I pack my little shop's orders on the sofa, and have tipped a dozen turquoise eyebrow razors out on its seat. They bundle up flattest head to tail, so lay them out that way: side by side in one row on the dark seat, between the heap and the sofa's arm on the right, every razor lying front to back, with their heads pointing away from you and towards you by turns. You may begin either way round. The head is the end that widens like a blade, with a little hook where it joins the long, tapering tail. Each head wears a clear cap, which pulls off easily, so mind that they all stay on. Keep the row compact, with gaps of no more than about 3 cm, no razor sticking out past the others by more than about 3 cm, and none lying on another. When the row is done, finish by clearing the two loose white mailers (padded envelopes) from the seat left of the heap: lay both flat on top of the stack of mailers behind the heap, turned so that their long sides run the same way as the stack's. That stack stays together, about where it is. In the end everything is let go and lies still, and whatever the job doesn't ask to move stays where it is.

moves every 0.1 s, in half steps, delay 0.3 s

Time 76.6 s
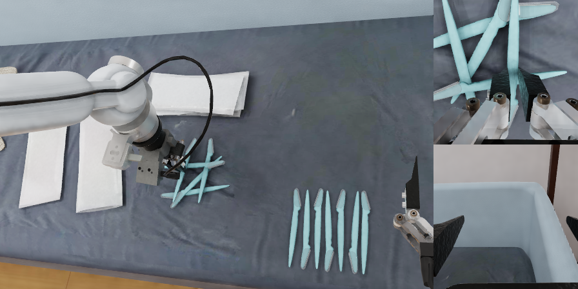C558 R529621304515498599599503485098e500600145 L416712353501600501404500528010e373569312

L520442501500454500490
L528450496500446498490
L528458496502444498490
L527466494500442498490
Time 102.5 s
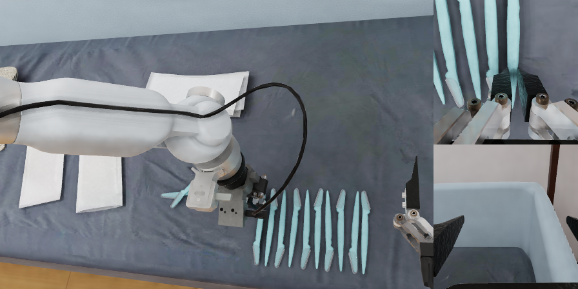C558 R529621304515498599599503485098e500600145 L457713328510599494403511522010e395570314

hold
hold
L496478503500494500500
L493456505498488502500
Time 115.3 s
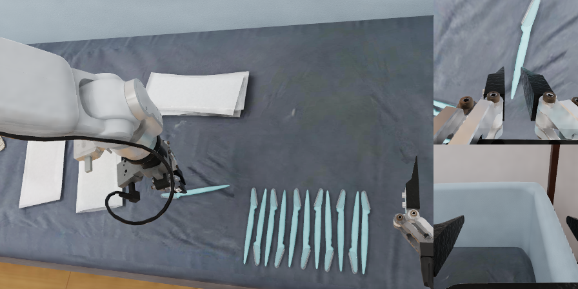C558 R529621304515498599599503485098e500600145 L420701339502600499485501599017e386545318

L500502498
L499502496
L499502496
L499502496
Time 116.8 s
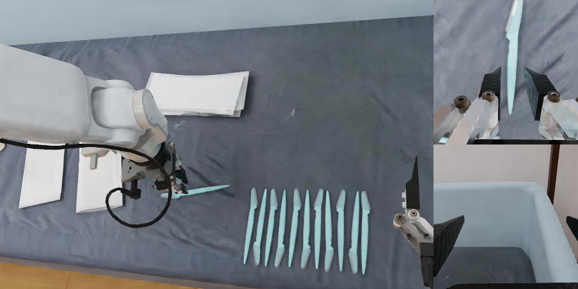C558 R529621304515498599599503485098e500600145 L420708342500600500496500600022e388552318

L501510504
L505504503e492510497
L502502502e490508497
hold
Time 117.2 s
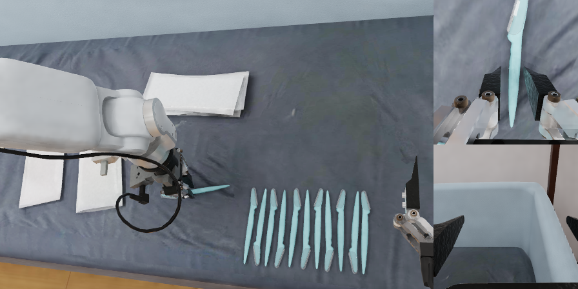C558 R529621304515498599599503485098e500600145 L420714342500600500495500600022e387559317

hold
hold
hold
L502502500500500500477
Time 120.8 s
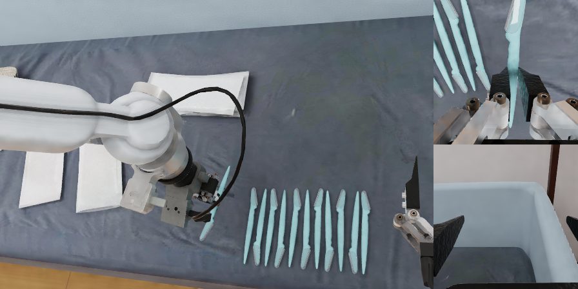C558 R529621304515498599599503485098e500600145 L439698327507600501406506533011e374559314

L510550488498488498490
L503544495e506540487
L502534498e503532490
L501528496
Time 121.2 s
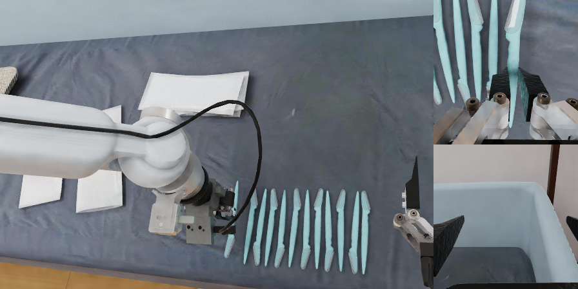C558 R529621304515498599599503485098e500600145 L444706322510599500402510515011e375567313

L502514500
L502506500
hold
hold
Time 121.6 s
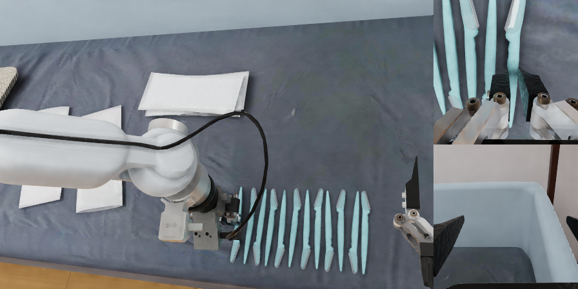C558 R529621304515498599599503485098e500600145 L444713321510599501401510513011e376573311

hold
L502500498500500498514
L502500498500500498507
hold
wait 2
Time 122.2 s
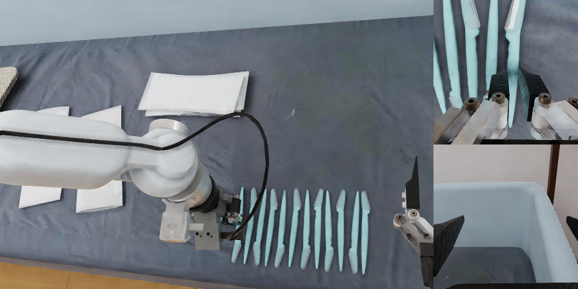C558 R529621304515498599599503485098e500600145 L445714322511599501401511513015e376573311

hold
L496478501
L490456503
L465442525501496504500
L441438541503494508500
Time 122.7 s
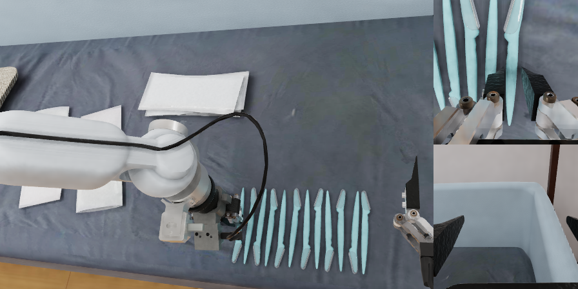C558 R529621304515498599599503485098e500600145 L445713321511599500401511513017e375573311

L417446556503492510500
L404456562504492512500
L393468570504490514500
L393474568504490512500e449480483
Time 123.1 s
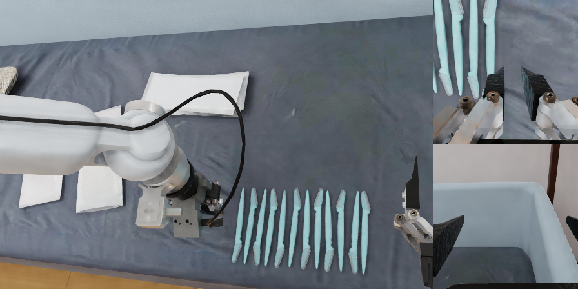C558 R529621304515498599599503485098e500600145 L436703326508600501401507510017e368565311

L389480573504490514500e451488481
L390482575504490514500
L394486574506490511500
L390488577506488511500
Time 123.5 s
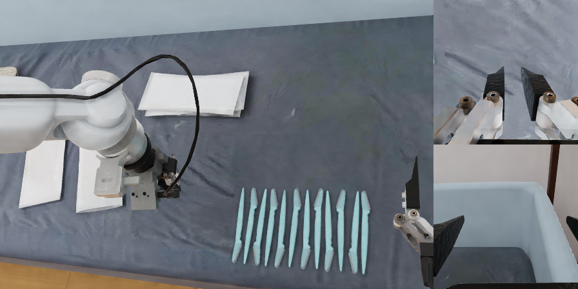C558 R529621304515498599599503485098e500600145 L418697337500600503400500506017e360559310

L389492573506488513500
L391492572506490513500
L400496565506492511500
L408498562506492511500e493512495
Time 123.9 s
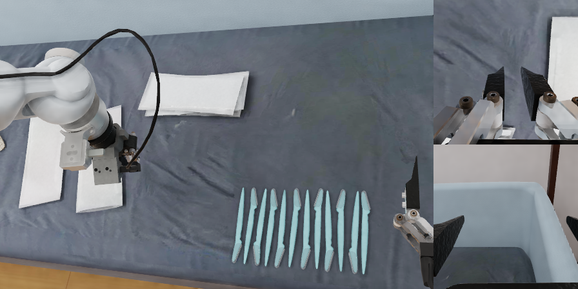C558 R529621304515498599599503485098e500600145 L394694352490599505400490498017e354557307

L422502550503492510500e499514496
L433506542503492508500
L448504534503496506500
L459504526503496506500
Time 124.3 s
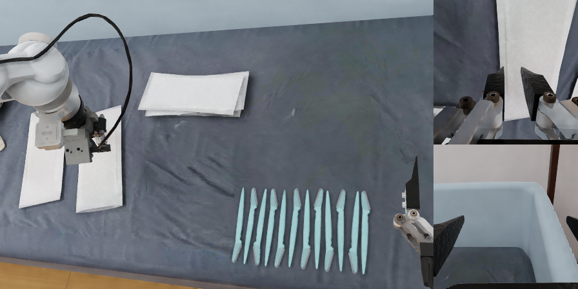C558 R529621304515498599599503485098e500600145 L377694363483598507402484493017e352557307

L478504515
L493502505
hold
hold
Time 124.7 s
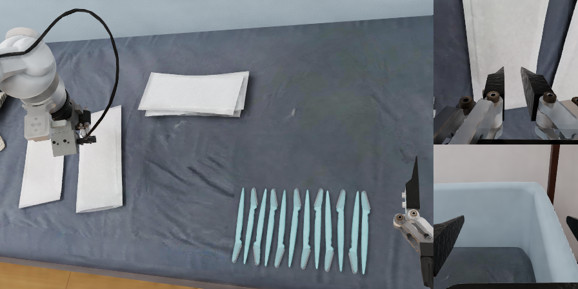C558 R529621304515498599599503485098e500600145 L366695370478597508403479488017e353559307

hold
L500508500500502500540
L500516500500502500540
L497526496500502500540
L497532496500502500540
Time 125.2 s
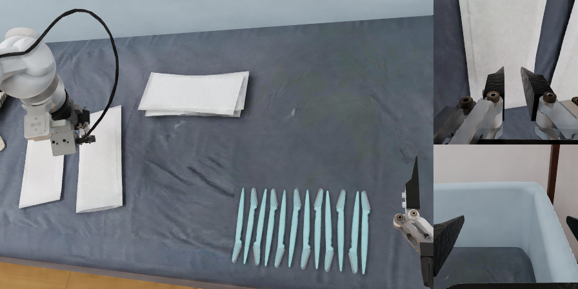C558 R529621304515498599599503485098e500600145 L365695370478597509403479488017e353560307

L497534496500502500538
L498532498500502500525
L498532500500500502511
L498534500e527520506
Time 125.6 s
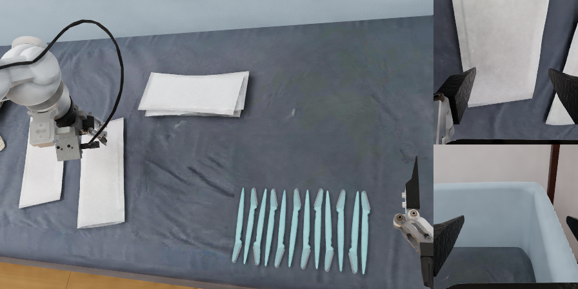C558 R529621304515498599599503485098e500600145 L366700370479597509403480490079e355563307

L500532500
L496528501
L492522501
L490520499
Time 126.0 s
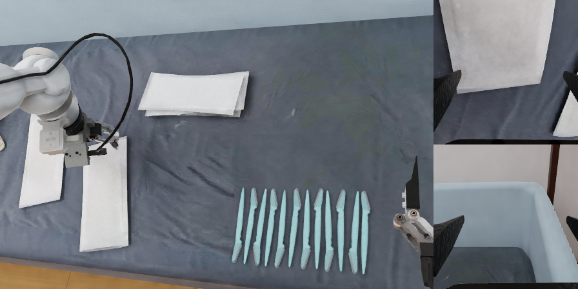C558 R529621304515498599599503485098e500600145 L366706369479597509403480490097e359567307

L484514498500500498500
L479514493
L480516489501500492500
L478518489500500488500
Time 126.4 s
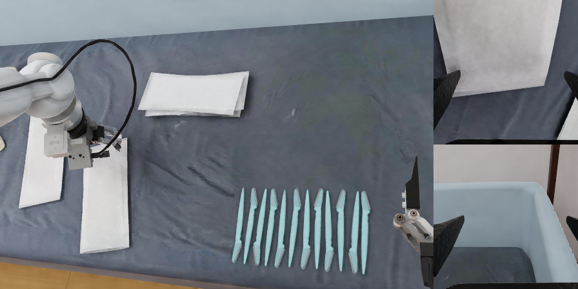C558 R529621304515498599599503485098e500600145 L365710370479597509403480490098e361570308

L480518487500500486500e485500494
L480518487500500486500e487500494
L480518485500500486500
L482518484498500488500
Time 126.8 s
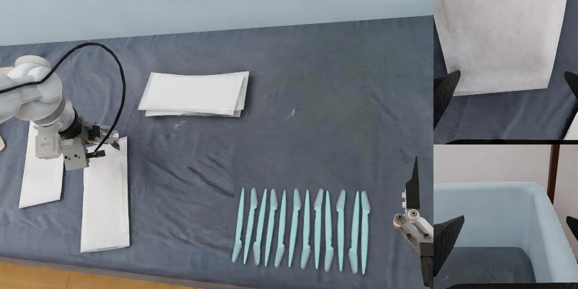C558 R529621304515498599599503485098e500600145 L365711371489599511401490491098e359570306

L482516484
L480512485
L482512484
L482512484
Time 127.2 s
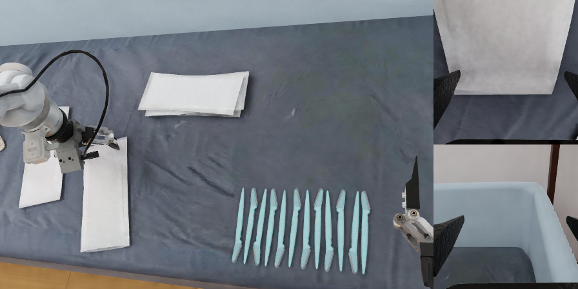C558 R529621304515498599599503485098e500600145 L365713371500599512400502491098e356570305

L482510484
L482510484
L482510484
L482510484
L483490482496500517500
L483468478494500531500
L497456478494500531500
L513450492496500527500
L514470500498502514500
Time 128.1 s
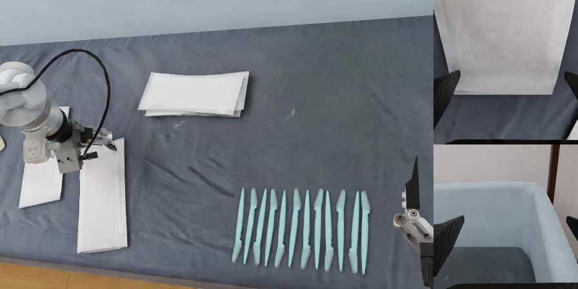C558 R529621304515498599599503485098e500600145 L362711370492599511401493490098e356568306

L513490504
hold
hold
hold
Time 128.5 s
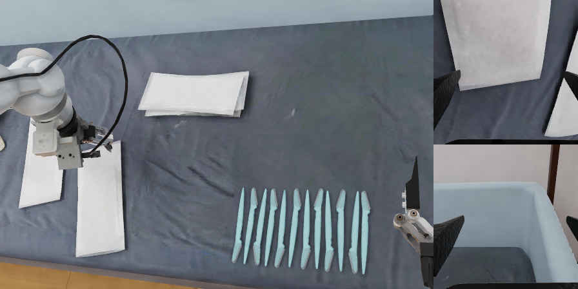C558 R529621304515498599599503485098e500600145 L363704367477597508403478490098e358563308

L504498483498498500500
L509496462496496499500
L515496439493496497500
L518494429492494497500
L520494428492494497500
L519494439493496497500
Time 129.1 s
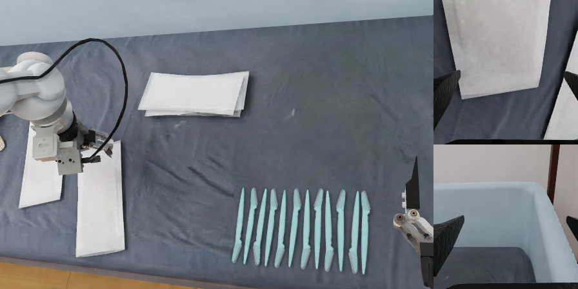C558 R529621304515498599599503485098e500600145 L363704364477597506403478490098e357562308

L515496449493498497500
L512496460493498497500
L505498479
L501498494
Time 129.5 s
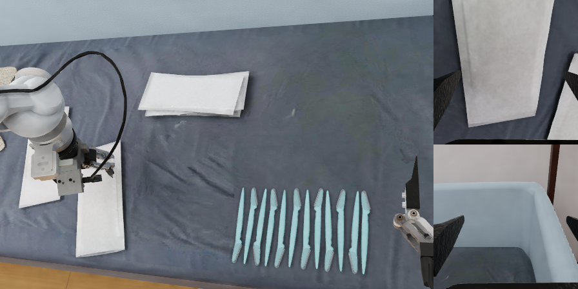C558 R529621304515498599599503485098e500600145 L366703350478598501403478487098e351559306

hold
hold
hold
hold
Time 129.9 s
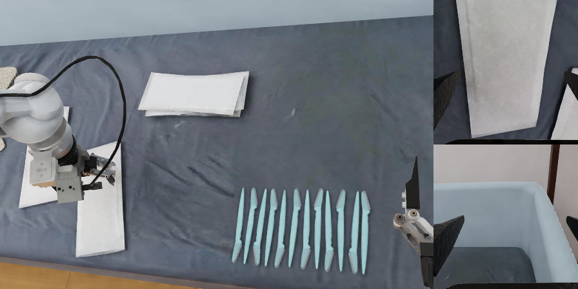C558 R529621304515498599599503485098e500600145 L368703345479598498403479487098e350558305

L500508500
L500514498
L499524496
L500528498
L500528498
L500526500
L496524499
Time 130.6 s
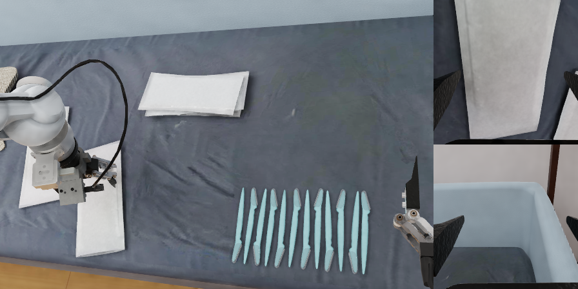C558 R529621304515498599599503485098e500600145 L368705345480598498403479486098e350559305

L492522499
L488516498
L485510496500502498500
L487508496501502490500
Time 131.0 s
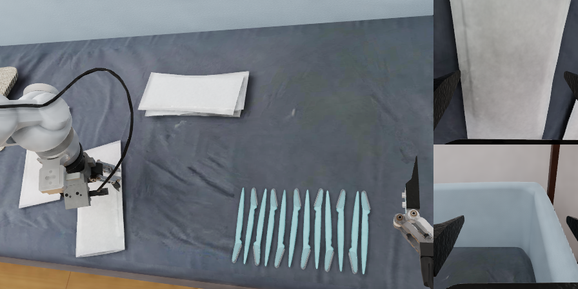C558 R529621304515498599599503485098e500600145 L367710345480598498403479486098e352563305

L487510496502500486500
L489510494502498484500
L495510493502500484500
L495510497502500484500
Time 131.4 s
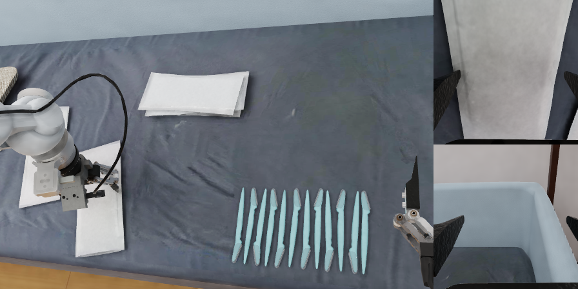C558 R529621304515498599599503485098e500600145 L366712345485599499402485487098e350564304

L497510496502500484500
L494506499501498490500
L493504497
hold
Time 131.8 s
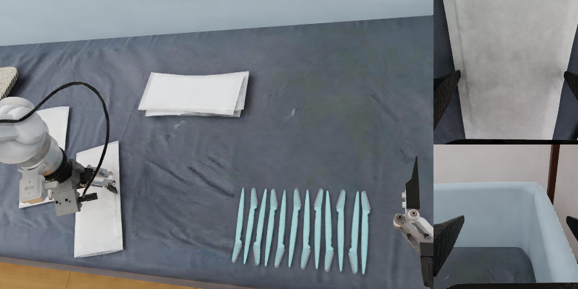C558 R529621304515498599599503485098e500600145 L366714345497600501401497487098e346564301

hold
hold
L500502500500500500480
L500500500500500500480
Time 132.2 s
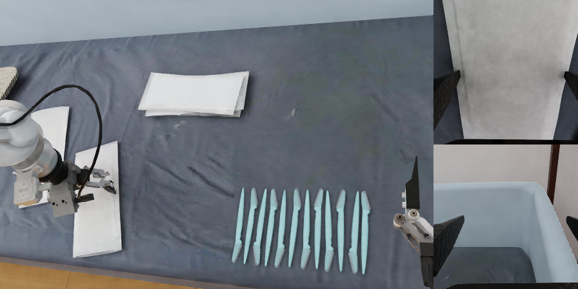C558 R529621304515498599599503485098e500600145 L365714344500600501401500487098e344564300

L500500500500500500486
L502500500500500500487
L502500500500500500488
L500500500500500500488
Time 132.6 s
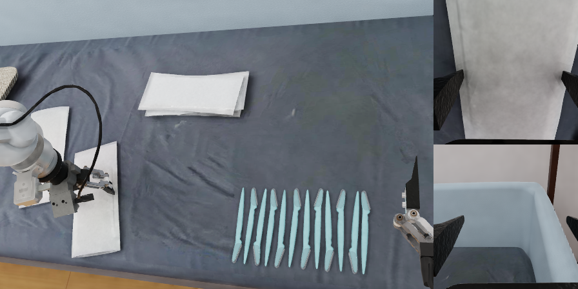C558 R529621304515498599599503485098e500600145 L365714344500600501401500487091e344564300

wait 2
L502484500
L502468500
L503448506
L505436507
L508436511
L510440511
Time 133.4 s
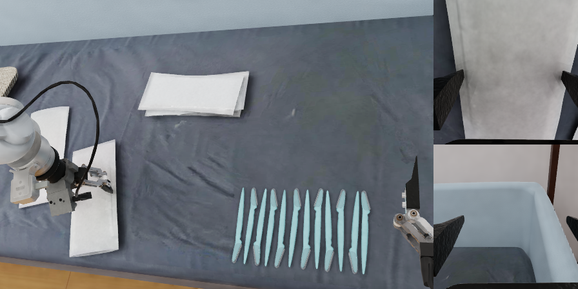C558 R529621304515498599599503485098e500600145 L365710344500600500401500486091e343561299

L510450511
L512456512
L507474507
L503490504
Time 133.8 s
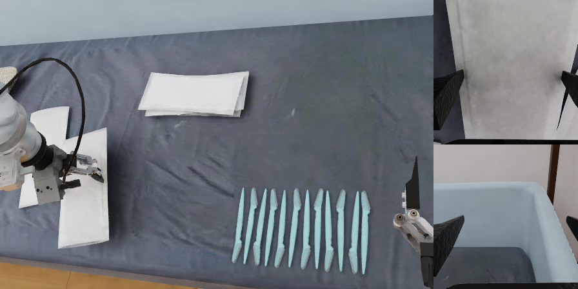C558 R529621304515498599599503485098e500600145 L366699346500600500401500486091e339554298

hold
hold
hold
L514496514502516500490
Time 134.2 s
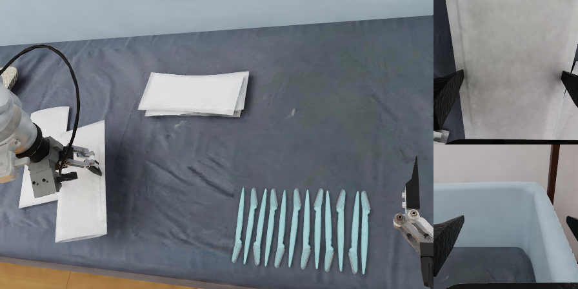C558 R529621304515498599599503485098e500600145 L368695347500600501401500486091e338551298

L529494530504532499490
L550492549506546501490
L555490557508554501490
L563490560508558501490
L559492560508556503490e567484543
L562494562508556503490e577482545
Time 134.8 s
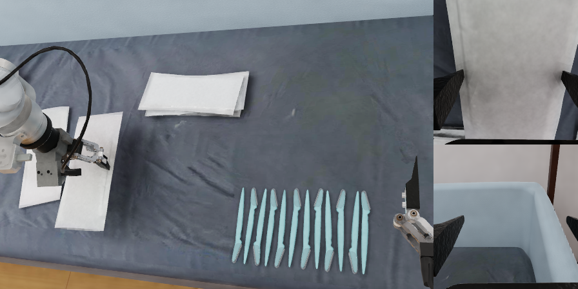C558 R529621304515498599599503485098e500600145 L374694353501600504401500513091e343551301

L556494563509558505490
L556494563509558505490
L558496562511558505490
L560496564511558506490
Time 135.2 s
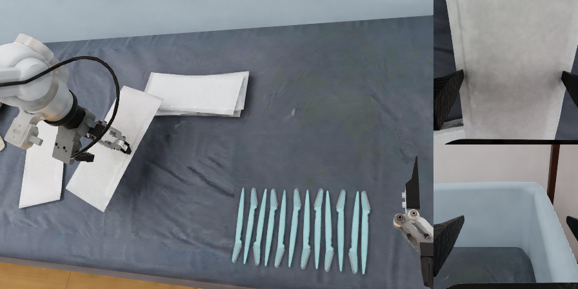C558 R529621304515498599599503485098e500600145 L387693365502600509415497553091e355549309

L559498560509558509490e587500526
L560500562511558508490e586508522
L556502563512558510490
L555508561510556511490
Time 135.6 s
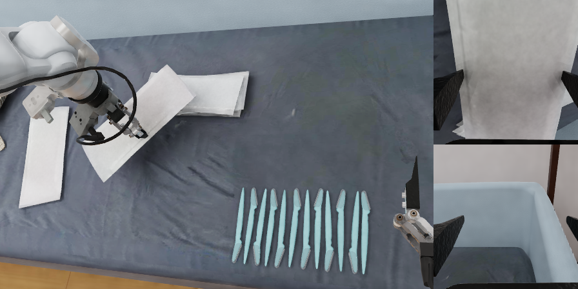C558 R529621304515498599599503485098e500600145 L398692376504599514445491583091e369549315

L559512558510556511490
L555518557510554511490
L552522553510550511490
L536532539507534509490e540570486
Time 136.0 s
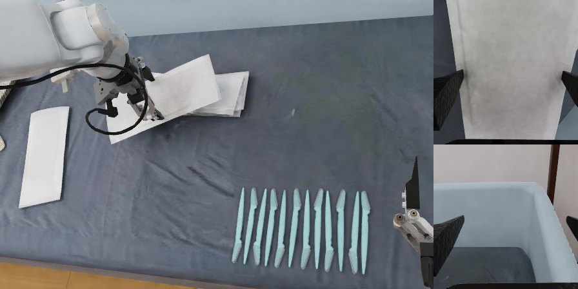C558 R529621304515498599599503485098e500600145 L410693389505598519485482597091e385553317

L524538527505522505490e528574482
L514536510502508500490
L505528503
L502514502
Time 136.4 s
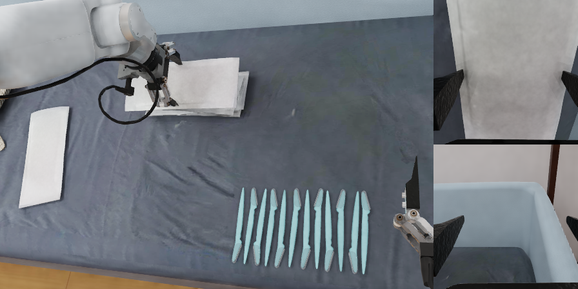C558 R529621304515498599599503485098e500600145 L419698398505597523517476596091e397564316

L502504502
L504498501
hold
hold
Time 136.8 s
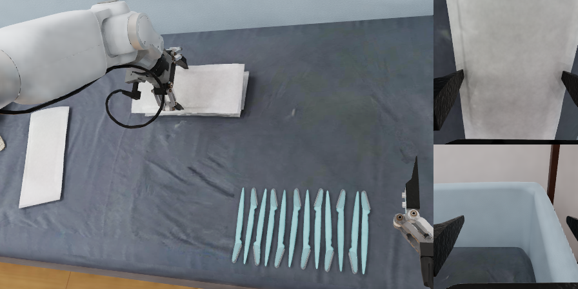C558 R529621304515498599599503485098e500600145 L420703398505597524519476595091e399572313

hold
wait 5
L500502500500500500514
L500502500500500500507
L500502500500500500505
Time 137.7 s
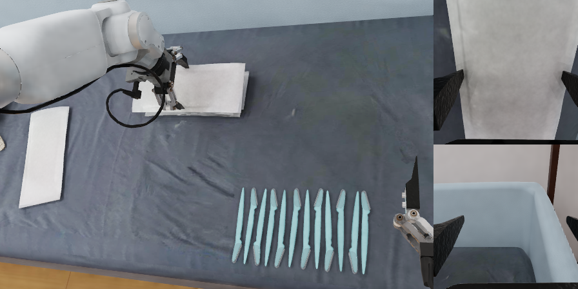C558 R529621304515498599599503485098e500600145 L420702399505597524519476595091e399572313

hold
hold
hold
hold
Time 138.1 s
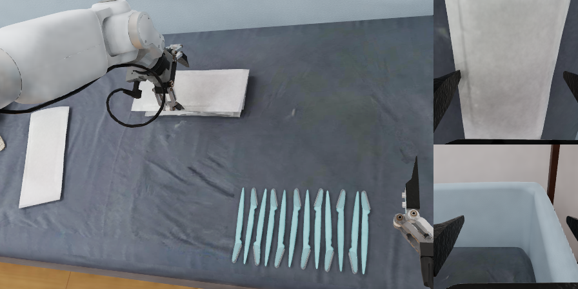C558 R529621304515498599599503485098e500600145 L420702399505597524519476595097e399571314

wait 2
L499478494500498500500
L498456488500494500500
L473440482498480498500
L450440473495470497500
L418458463495456495500e406436506
L399474458495444495500e396458495
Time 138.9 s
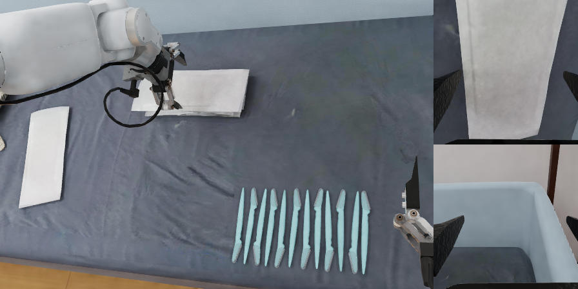C558 R529621304515498599599503485098e500600145 L420699397505597524517476595097e397566315

L390490453493440493500
L393494457495442495500
L389498462497440496500
L391504459497440496500
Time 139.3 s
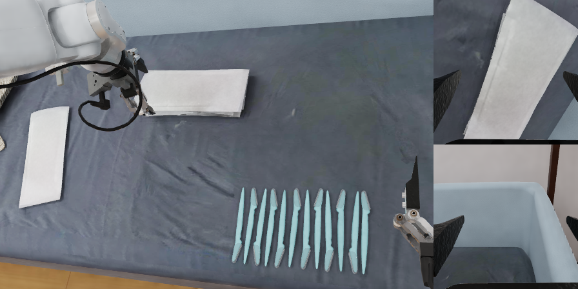C558 R529621304515498599599503485098e500600145 L402690390499598521481479596097e379552316

L389508460498440498500
L387514458498440498500
L389516460500440498500
L387518458502440500500e452506475
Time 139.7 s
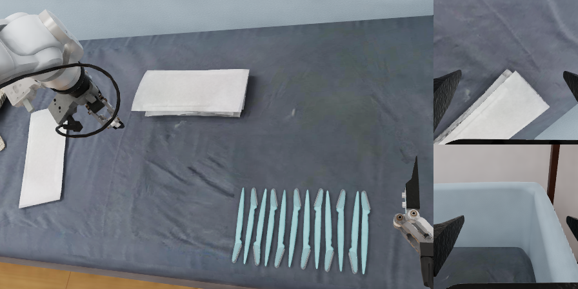C558 R529621304515498599599503485098e500600145 L383690383494598519446481582097e364551313

L389522458502440500500e462506477
L385524458502442502500
L390526465505448503500
L400526466505452503500
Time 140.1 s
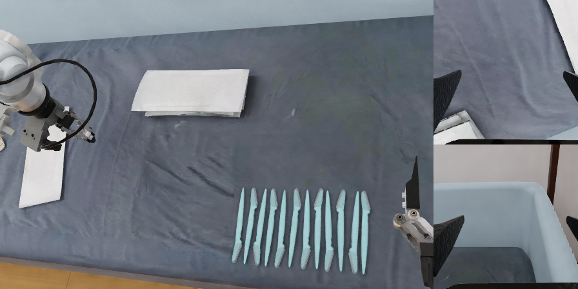C558 R529621304515498599599503485098e500600145 L359694374487598514413482546097e351554306

L419524471502458502500
L430524476502464502500e493516491
L445520482504472501500e499512496
L451518485503480504500
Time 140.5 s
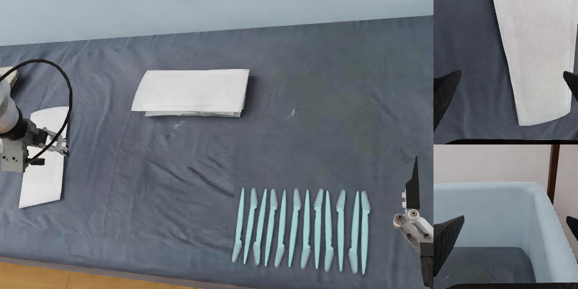C558 R529621304515498599599503485098e500600145 L339699368481598511403480511097e345558302

L474510490500490502500
L487502496
hold
hold
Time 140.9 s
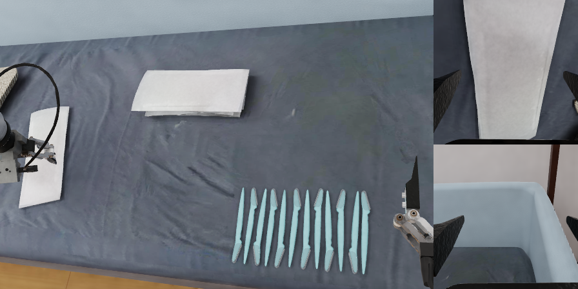C558 R529621304515498599599503485098e500600145 L329703364479597510402479493097e344560300

L496506501
L494514503
L496522503
L498526502
L498526500
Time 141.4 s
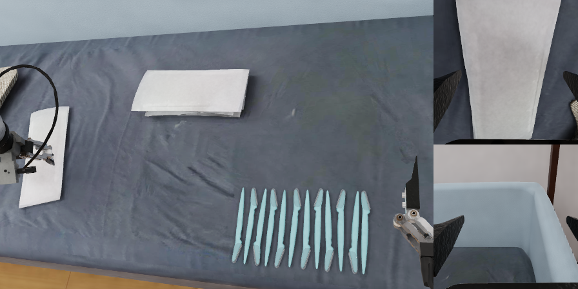C558 R529621304515498599599503485098e500600145 L328704364478597510403479492097e344562300

L500524500
L496522499e522516509
L494520499e522514509
L484512498500502500500
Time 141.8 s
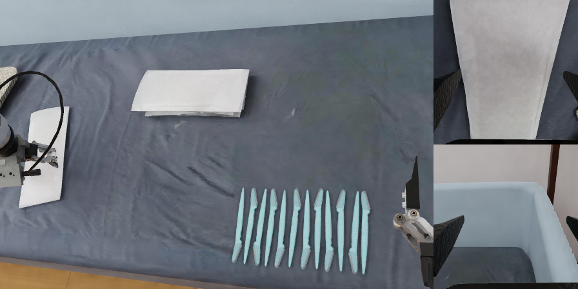C558 R529621304515498599599503485098e500600145 L327708365478597510403479492097e347566301

L482508499
L483508496501502492500
L487508496500500486500
L485508494500498484500
